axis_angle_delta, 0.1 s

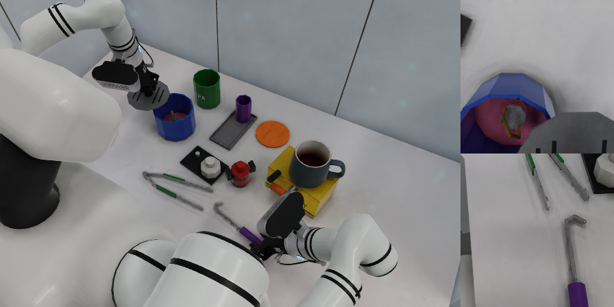R 268 -176 27, 11 58 -81, 98 -18 0, 33. L 453 266 131, 26 9 -96, -33 95 0, 20. Camera -61 -293 835, 51 30 -81, 51 -86 0

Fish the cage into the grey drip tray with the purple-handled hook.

right position: 0.2 0.5 -0.6; rotation: -0.56 0.06 -0.82 0.3; gripper: 3.2
left position: -0.5 3.3 -0.2; rotation: -0.04 -0.06 1.00 0.9; gripper: 0.7
